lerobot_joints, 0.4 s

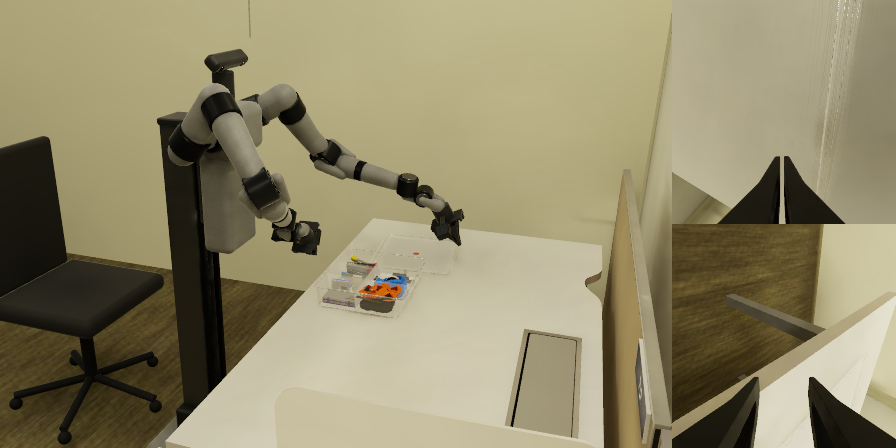R joints -48 17 -111 -103 -53 17 -15, 177 176 51, 5 72 -69, -2 69 72, 31. L joints -21 35 -19 -79 -55 15 -54, 590 366 60, 45 18 -87, -88 -5 -47, 2. Camera 943 -1638 850, -34 88 -34, 93 36 0
{"right_j1.pos": -48.4, "right_j2.pos": 16.9, "right_j3.pos": -110.8, "right_j4.pos": -103.4, "right_j5.pos": -53.3, "right_j6.pos": 17.2, "right_j7.pos": -14.6, "right_grip.pos": 34, "left_j1.pos": -21.4, "left_j2.pos": 34.7, "left_j3.pos": -18.7, "left_j4.pos": -79.4, "left_j5.pos": -54.9, "left_j6.pos": 14.8, "left_j7.pos": -54.4, "left_grip.pos": 3}

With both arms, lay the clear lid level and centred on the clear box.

{"right_j1.pos": -48.4, "right_j2.pos": 16.9, "right_j3.pos": -110.8, "right_j4.pos": -103.4, "right_j5.pos": -53.3, "right_j6.pos": 17.2, "right_j7.pos": -14.6, "right_grip.pos": 35, "left_j1.pos": -21.3, "left_j2.pos": 34.1, "left_j3.pos": -18.6, "left_j4.pos": -78.1, "left_j5.pos": -55.4, "left_j6.pos": 14.0, "left_j7.pos": -53.5, "left_grip.pos": 3}
